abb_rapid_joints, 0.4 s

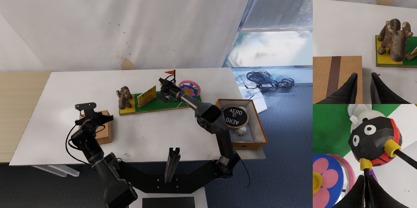R joints 43 122 -107 -38 61 -83, 454 -42 167, 62 -18 -76, 56 78 27, 5. L joints 35 35 -45 -26 61 32, 194 335 285, 76 11 -64, 14 -99 -1, 17. Camera -196 46 966, 55 1 -84, 0 -100 -1
T_ROB_R: MoveAbsJ [43.3,122.2,-106.5,-38.2,61.0,-82.5], vmax, fine, tool0;
T_ROB_R: g_MoveTo 5.0;
T_ROB_L: MoveAbsJ [34.9,35.2,-45.5,-26.1,60.6,32.0], vmax, fine, tool0;
T_ROB_L: g_MoveTo 17.1;

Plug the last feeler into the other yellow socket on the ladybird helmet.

T_ROB_R: MoveAbsJ [43.9,123.7,-109.4,-38.1,64.4,-81.3], vmax, fine, tool0;
T_ROB_R: g_MoveTo 0.0;
T_ROB_L: g_MoveTo 18.5;
